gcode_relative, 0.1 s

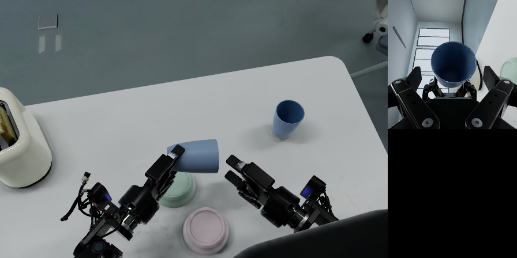R 360 -74 196, 81 59 -3, 0 -4 -100, 87. L 405 23 196, 66 -75 -2, -2 -5 100, 65. Camera 87 60 914, 46 -10 -88, -21 -98 0

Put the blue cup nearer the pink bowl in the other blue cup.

T1 G91 G1 X9.0 Y8.1 Z0.4 A0.4 B-0.3 C-0.2 S87.4
T2 G91 G1 X0.4 Y-0.8 Z0.2 A-0.3 B0.1 C0.2 S24.3
